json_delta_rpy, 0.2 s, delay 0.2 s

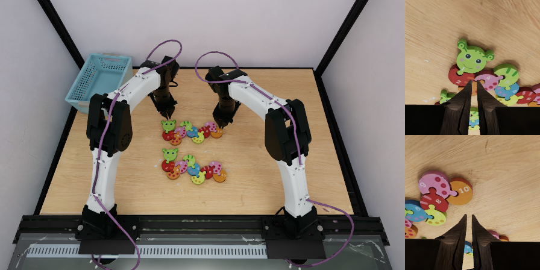R 376 -84 74, 16 -9 -98, -50 -87 0, 6. L 421 138 73, 16 10 -98, 50 -87 0, 6. Camera -119 -3 849, 50 0 -86, 0 -100 0

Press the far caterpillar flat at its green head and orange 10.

{"right": {"position": {"x": 1.2, "y": 1.1, "z": -15.4}}, "left": {"position": {"x": 1.4, "y": -0.1, "z": -15.8}, "rotation": {"roll": -0.1, "pitch": -0.1, "yaw": 0.0}, "grip": 0.08}}
